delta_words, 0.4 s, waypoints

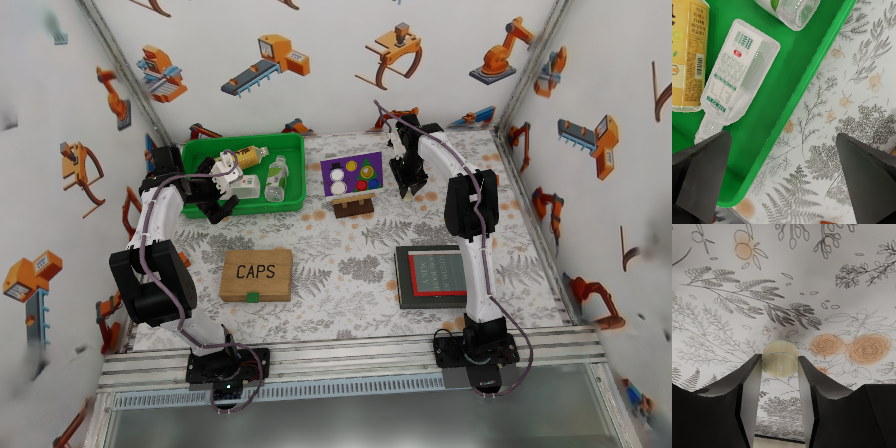R 197 912 675, -7 98 19, 95 1 32, 29. L -327 800 582, 43 70 57, 54 31 -78, 87. Camera 950, -2 85 52, 100 2 0

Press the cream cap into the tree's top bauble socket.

R left 14 up 47 away 32 tipaway 24 cw 2 tipleft 6 close 5 L up 1 tipaway 0 open 1
